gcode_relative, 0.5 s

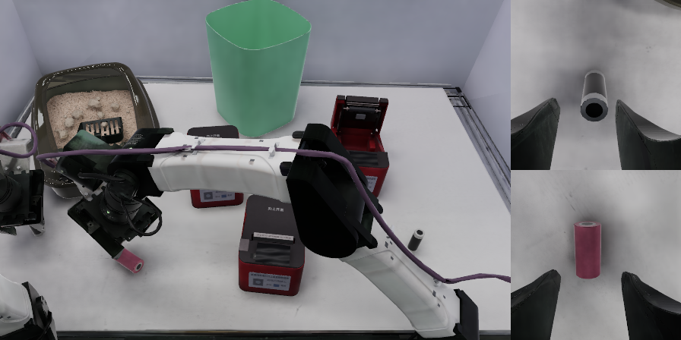R 189 209 74, 27 39 -88, 82 -57 -1, 53. L 244 409 39, 45 8 -89, 16 -99 -1, 45. Camera -243 3 699, 69 -2 -72, -1 -100 2

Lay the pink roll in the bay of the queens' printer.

T1 G91 G1 X0.0 Y0.0 Z0.0 A0.0 B0.0 C0.0 S53.8
T2 G91 G1 X-0.7 Y0.2 Z31.7 A0.0 B0.1 C0.0 S45.7
